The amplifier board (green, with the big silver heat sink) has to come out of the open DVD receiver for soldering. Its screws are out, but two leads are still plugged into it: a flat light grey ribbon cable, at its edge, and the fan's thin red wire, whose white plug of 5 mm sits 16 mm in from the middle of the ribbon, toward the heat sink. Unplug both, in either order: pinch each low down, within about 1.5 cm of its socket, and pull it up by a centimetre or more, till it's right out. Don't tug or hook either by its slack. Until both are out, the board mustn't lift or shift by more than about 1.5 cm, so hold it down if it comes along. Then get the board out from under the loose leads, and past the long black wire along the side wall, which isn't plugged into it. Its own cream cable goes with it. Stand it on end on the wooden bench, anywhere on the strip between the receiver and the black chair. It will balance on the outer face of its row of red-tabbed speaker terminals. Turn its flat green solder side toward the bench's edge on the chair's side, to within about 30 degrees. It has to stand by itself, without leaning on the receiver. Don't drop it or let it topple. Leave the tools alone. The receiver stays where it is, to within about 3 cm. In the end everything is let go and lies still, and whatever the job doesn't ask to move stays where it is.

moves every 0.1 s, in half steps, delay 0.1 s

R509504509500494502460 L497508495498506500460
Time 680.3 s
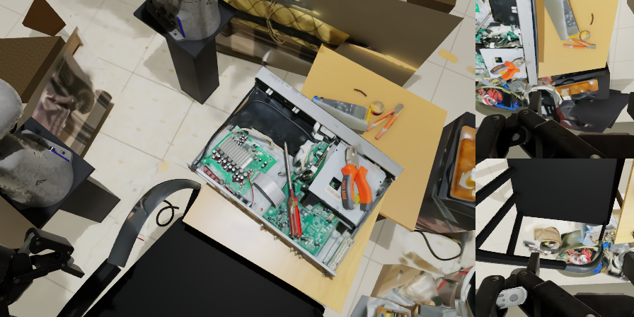C574 R437646237537588470562501579089e329601343 L548647379536588469562502578089e423602462

R520510519499488504460 L493514491498512500460
R537516536499478508460 L487528480494524499460
R552522548499468510460 L482536471490534499460
R563528557500460512460 L477544462486540498460
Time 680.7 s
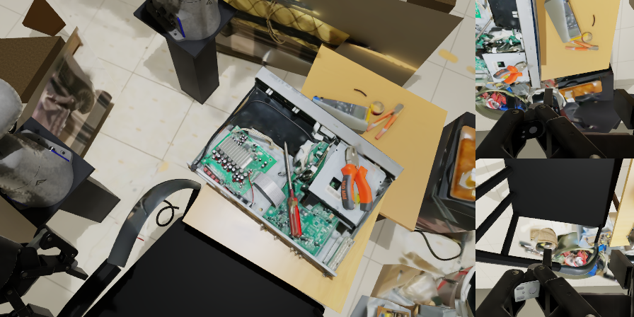C574 R440648241537589472556503583055e328600340 L547651378534588467568502574057e424602464

R568532562500456514460 L472546458484544498460
R559528551500462512465 L473536462486538498460
R559530551500462512476 L469536459486540498463
R563530551501460510486 L470536457484542498473
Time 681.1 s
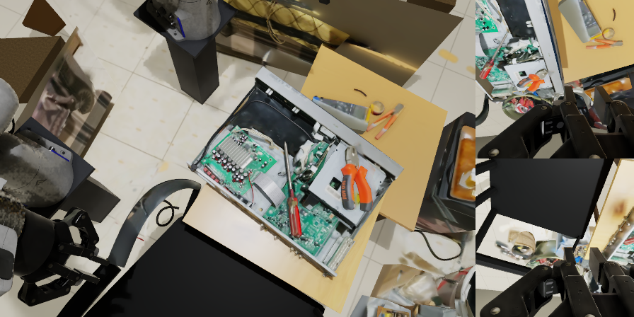C574 R448653250536591479539506592014e327597333 L544658373526587458581504559018e430603470

R558524547501464510500 L471532462484538498482
R564526549501462510500 L469536459484538498492
R567528552501460510500 L470538457484540498500
R564524545501464510500 L471534460486536498500
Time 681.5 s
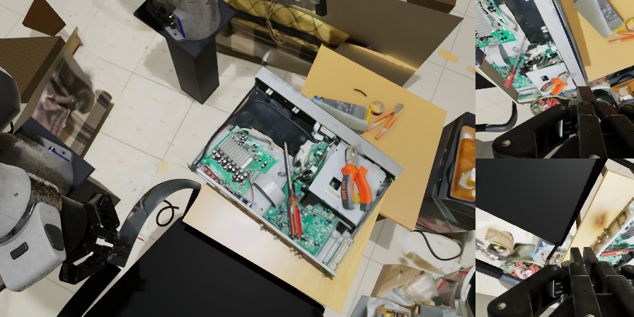C574 R455658258534593485522508597010e329593326 L540664369518585450590506543001e436603476

R568528548501464510500 L472536458486538500500
R570532548500462512500 L472538458486538500500
R568532548501464510500 L474538458486536500500
R572538549501464510500 L474542458486536500500
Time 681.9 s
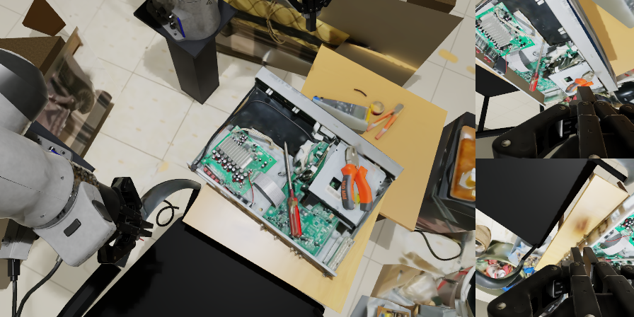C574 R462663265532594490507509599010e333589320 L536670365509582444596508527001e442604480

R572542551501464510500 L474542456488536498500
R574544551500462512500 L474544456488536498500
R575550553500464512500 L474546456488536498500
R576552551503464510500 L474546456490536501500
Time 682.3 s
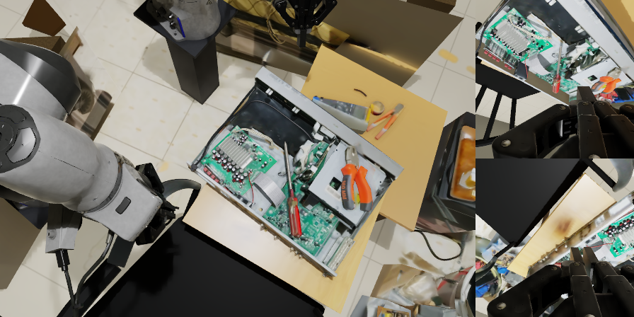C574 R471671274527596495487509599010e343582313 L531677359498579438599508507001e453602483

R576556551503466510500 L474548456490536501500
R559540537501474508500 L483534465492526501500
R560542535501474508500 L483536465492526499500
R561546539501474506500 L483536463492528499500
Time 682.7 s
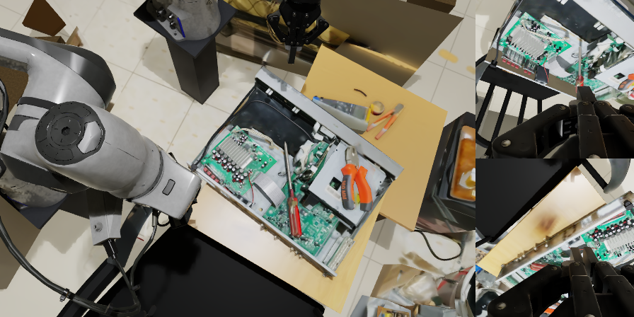C574 R478678280523597498475508596010e353578308 L527683355489577437599508492001e464601483

R566554546501472506500 L480542459490532499500
R555544536501478506500 L487532466492524499500
R557548536501478506500 L487534464494526499500
R561550539501476506500 L487538462494528499500
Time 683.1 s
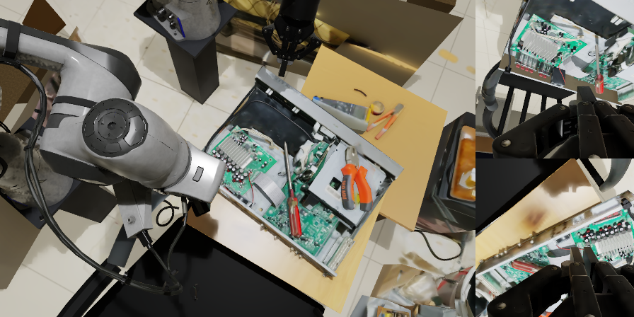C574 R485687287519598501463507593010e365575305 L523690350479574436597507477001e477599482

R567558544501472506500 L482544457492530499500
R557546536501478506500 L489536464494524499500
R559552537501478506500 L487538462494524499500
R561556537503478507500 L487542462494528497500
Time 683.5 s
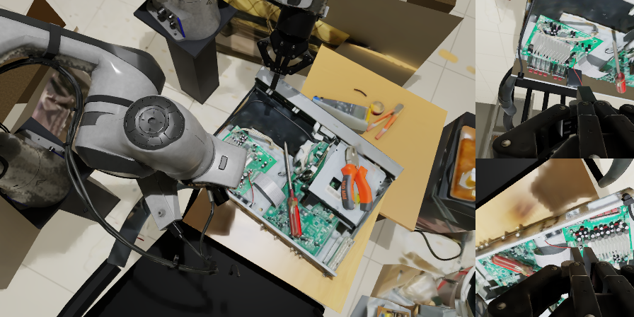C574 R490694292516599502454506588010e376574304 L519695346471572437593506465001e488599479

R565562543503474507500 L482548457492532497500
R556550534501480504500 L489538464494524499500
R557554536501480504500 L487540460494524499500
R559558539501478504500 L486542460494526497500
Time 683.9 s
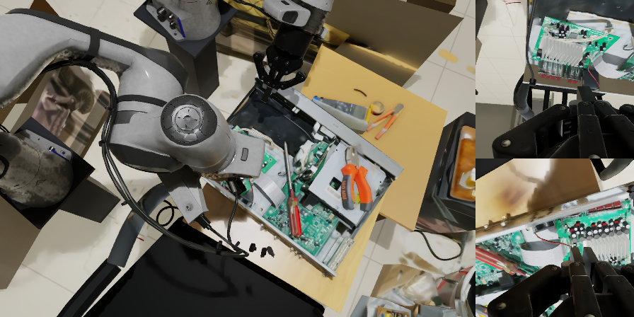C574 R496702297512599504445504583010e388575303 L515701341463570439588505452001e501599474

R561560541501476504500 L482546457492528497500
R554548534501482504500 L487536464494522497500
R550544529501484504500 L491532466494520497500
R547538525502486502500 L496528471496518497500
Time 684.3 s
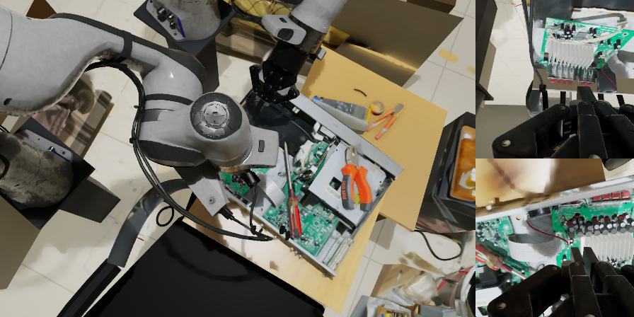C574 R501711303509600504437502578010e400578303 L510708335455568443580502440001e513601467

R543532522502486500500 L497526475496516497500
R540528520502486500500 L497524475496514499500
R534522519502488500500 L499520480496512499500
R528514514502492500500 L502514484496508497500
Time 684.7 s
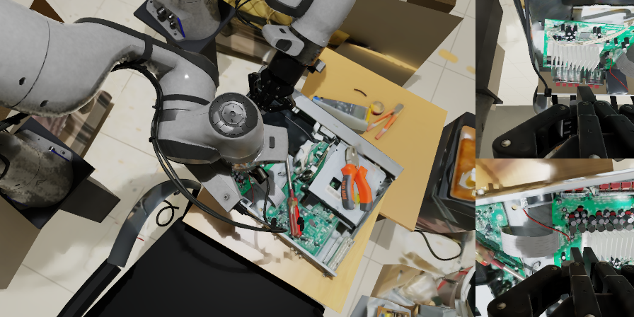C574 R505715305507600505433501575010e406580304 L508711333451568445576502435001e518602462

R527512512502492500500 L502510484496506497500
R525510512502492500500 L502510484496506499500
R525512512502492500500 L500512484496508499500
R524512514502492500500 L501512482496508499500
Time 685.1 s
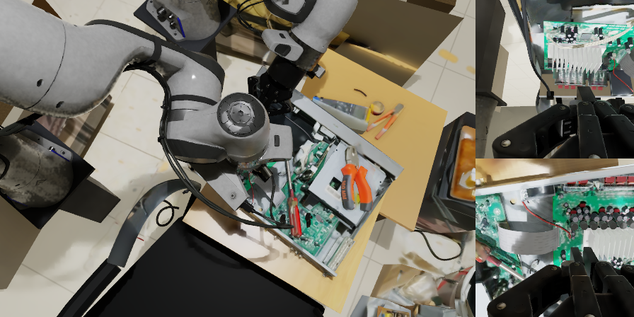C574 R506718307506600505431500573010e409582304 L508713332450568446573501432001e521603460

R524512514502492500500 L501510482496508499500
R521508511502494500500 L502506484496506499500
R519504509 L504502486
R517500506 L504500488
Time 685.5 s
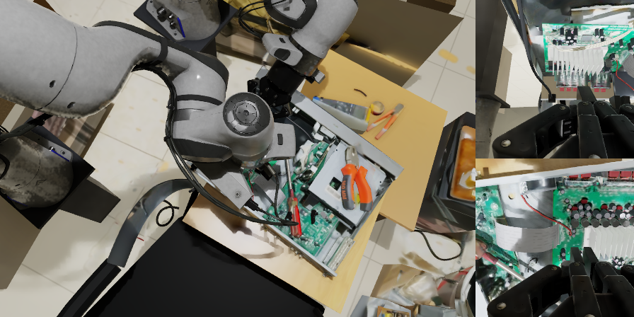C574 R508719308505600506430500572010e411582304 L507714331448568448572501430001e523603458

R516498504 L505500491
R514498504 L503500492
R512498504 L501498494
R510498503 L499496496
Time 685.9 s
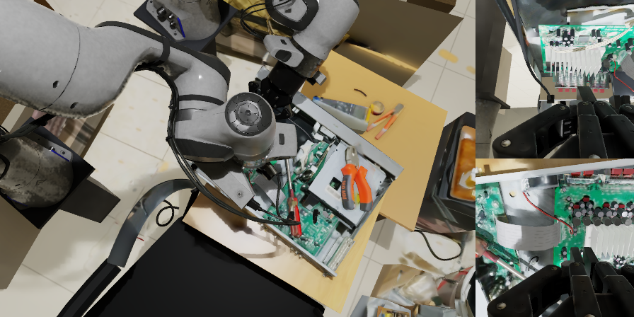C574 R508719308506600506430500571010e412583304 L508715330448568447571500430001e523604457

R508500503 L498496498
R504500503
hold
hold
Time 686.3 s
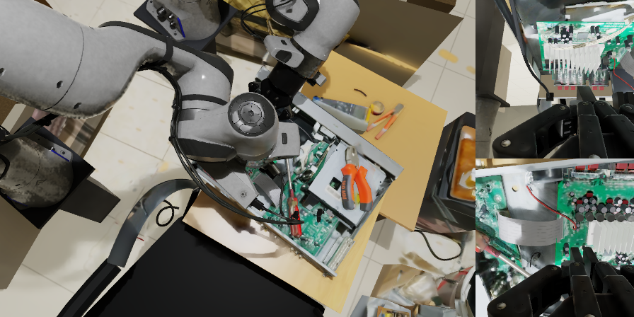C574 R510719308506600506429500570010e413583304 L508714330448567447571499430001e524605457

hold
R496498499
R496498499
hold
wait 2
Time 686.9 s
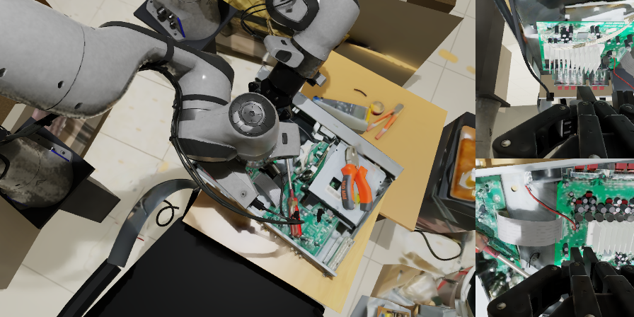C574 R510719308505600506429499570010e413583304 L507714330448567447571499429001e524605457

R498502500 L498504498
R498508498 L497508493
R498512498 L493512489
R498518498 L490514484
R501522496 L491514480
R501524496 L491514479
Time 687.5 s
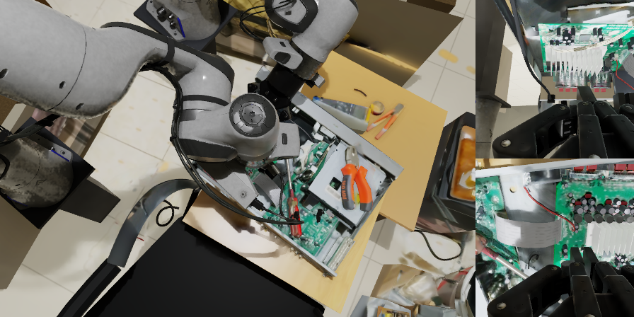C574 R509720308505600506429499570010e413584304 L506716329447567447571500429001e525605456

R503526494 L493512479
R507526495 L493512479
R509520495 L495510481
R509520493 L495510481
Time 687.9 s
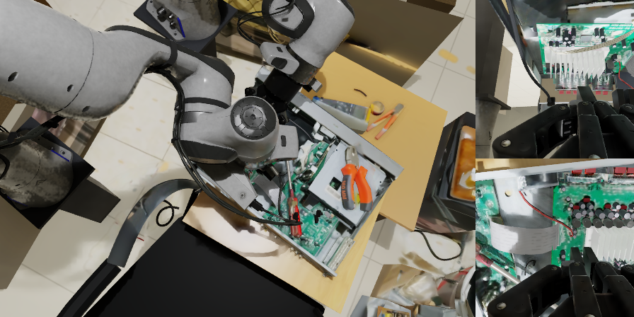C574 R508723308503600507429498570010e415584304 L505717328447567448570500429001e527606453

R511520493499500494500 L495510481
R511522493499500494500 L493512479
R509520493 L495510481
R509522495 L495510481
